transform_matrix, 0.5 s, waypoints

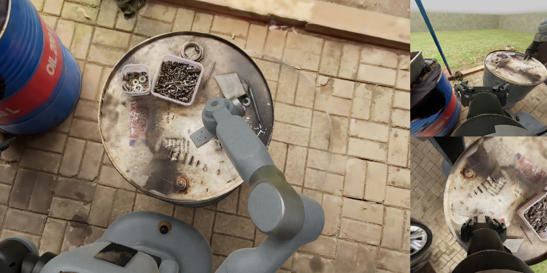R 476 -132 37, 0 0 -100, 64 77 0, 27. L 299 466 185, 76 -31 -57, -37 -93 1, 102. Camera 237 -169 1327, 18 6 -98, 31 -95 0
right matrix: -0.767 0.641 -0.002 0.476 0.641 0.767 -0.001 -0.132 0.001 -0.002 -1.000 0.037; gripper: 0.027
left matrix: 0.538 -0.367 0.759 0.299 -0.202 -0.930 -0.306 0.466 0.818 0.011 -0.575 0.185; gripper: 0.102

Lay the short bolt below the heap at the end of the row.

right matrix: -0.741 0.671 0.002 0.471 0.671 0.741 0.009 -0.127 0.004 0.008 -1.000 0.017; gripper: 0.026
